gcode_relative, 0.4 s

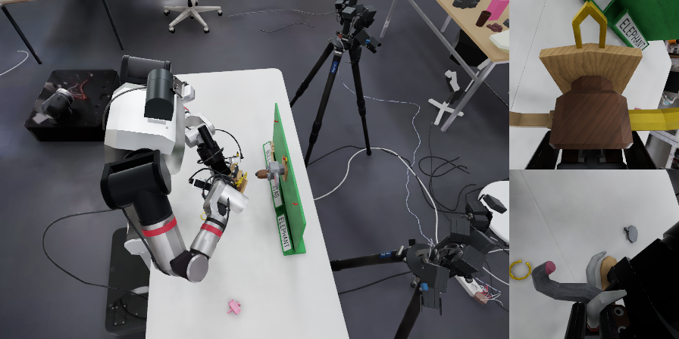R 162 -1 186, -21 64 -74, 42 74 53, 11. L 201 29 148, 35 -58 -74, 32 -66 68, 57. Camera 231 -695 1285, 7 57 -82, 99 -13 0

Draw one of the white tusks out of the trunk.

T1 G91 G1 X-0.1 Y-0.4 Z2.0 A-0.5 B1.9 C-0.4 S0.0
T2 G91 G1 X1.1 Y-0.2 Z0.7 A-0.1 B-0.3 C0.0 S16.8
